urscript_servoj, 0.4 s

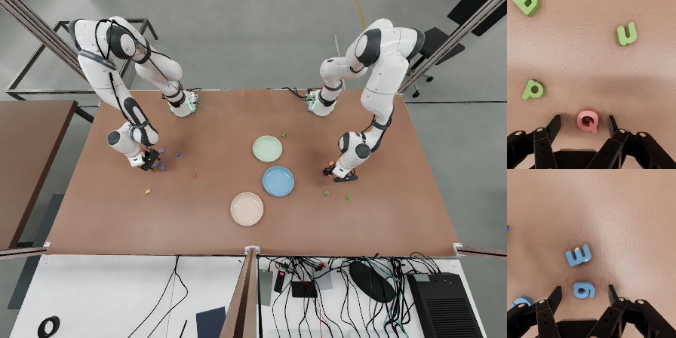R joints -6 18 -9 -143 9 160 -87, 451 -653 12, 1 0 -100, 91 -41 0, 74. L joints 2 23 -3 -132 4 155 -10, 520 522 11, 0 1 -100, 10 -99 -1, 75. Camera 854 30 1051, -33 -1 -94, 0 100 -1
servoj([-0.1012, 0.3162, -0.1490, -2.4892, 0.1513, 2.8008, -1.5263]) # right
rq_move(42) # right
servoj([0.0309, 0.4068, -0.0456, -2.3090, 0.0753, 2.7090, -0.1800]) # left
rq_move(40) # left

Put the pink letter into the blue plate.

rq_move(43) # right
servoj([0.0341, 0.4064, -0.0525, -2.3057, 0.0631, 2.7054, -0.1766]) # left
